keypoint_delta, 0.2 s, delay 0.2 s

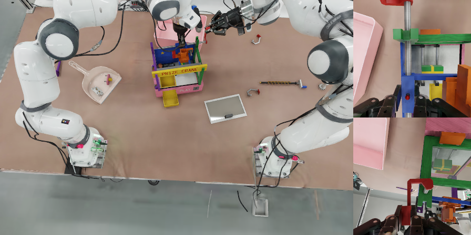R 167 783 754, -86 50 -6, 15 15 -98, 14. L 27 832 703, 3 100 2, 17 2 -99, 20. Camera 1090, 1 95 32, 100 -1 0

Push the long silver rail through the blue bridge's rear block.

R486505499503501484498496512 L500499500496500521503501481
